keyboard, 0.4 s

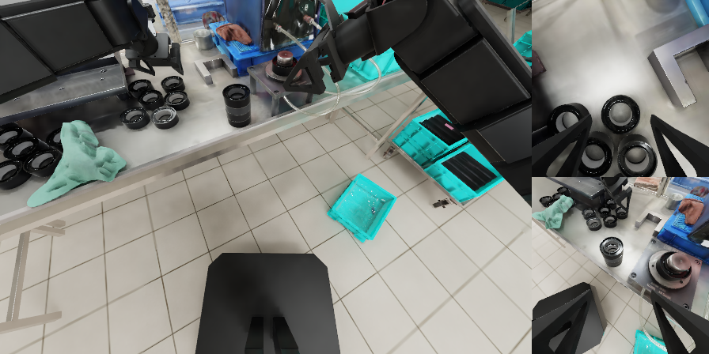R 66 191 348, -67 67 32, 43 0 90, 85. L -292 286 523, -3 90 43, 100 0 5, 82. Base. Camera 343, 1 87 49, 100 -2 0

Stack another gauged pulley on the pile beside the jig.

L> d1 f8
